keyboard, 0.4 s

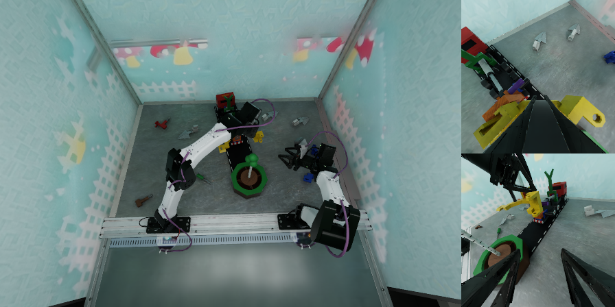R 238 797 434, -75 33 57, 65 25 71, 60. L 86 760 554, 34 77 54, 85 -1 -52, 12. Camera 953, -1 88 48, 100 1 0

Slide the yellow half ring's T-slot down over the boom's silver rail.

R> x1 L> f12 x12
